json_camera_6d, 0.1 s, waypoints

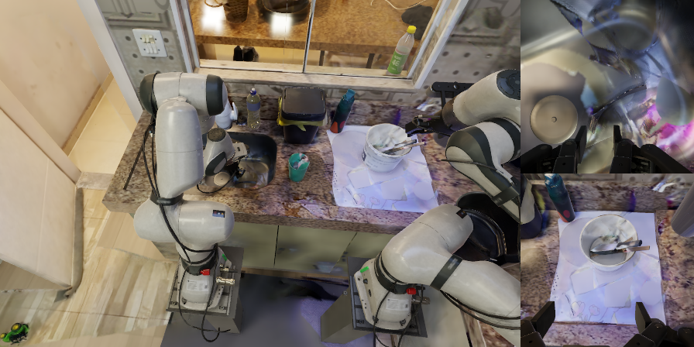R 504 -119 905, 4 15 99, 100 7 -5, 89. L -121 5 1390, 12 42 90, 87 39 -30, 34. Camera 1241, -1 -57 -82
{"right": {"position": [0.504, -0.119, 0.905], "rotation": [0.075, -0.987, 0.143, 0.996, 0.068, -0.053], "gripper": 0.089}, "left": {"position": [-0.121, 0.005, 1.390], "rotation": [0.477, -0.818, 0.322, 0.871, 0.391, -0.296], "gripper": 0.034}}

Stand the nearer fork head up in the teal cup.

{"right": {"position": [0.504, -0.118, 0.905], "rotation": [0.076, -0.987, 0.144, 0.996, 0.069, -0.055], "gripper": 0.089}, "left": {"position": [-0.127, 0.006, 1.397], "rotation": [0.496, -0.811, 0.311, 0.860, 0.409, -0.307], "gripper": 0.034}}
